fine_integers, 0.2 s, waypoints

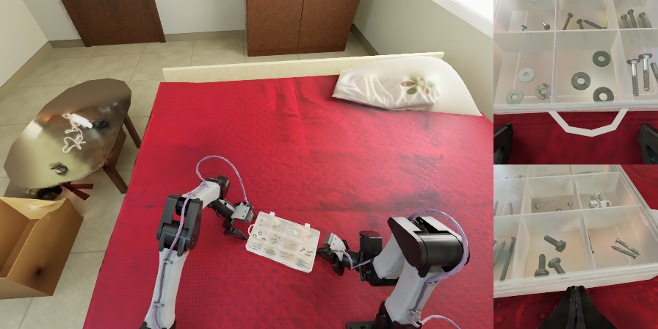R 257 -193 12, 47 74 -48, 85 -53 1, 0. L 372 53 13, -34 -69 -64, -89 45 0, 89. Camera -67 56 907, 64 -1 -76, -6 -100 -3
25695,-19336,1246,-20517,-11523,-12213,0,37235,5291,1315,12216,-19823,5792,8897

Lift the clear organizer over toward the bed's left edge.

25915,-18837,634,-20806,-11316,-12049,0,35793,3687,506,12046,-19720,5656,8960
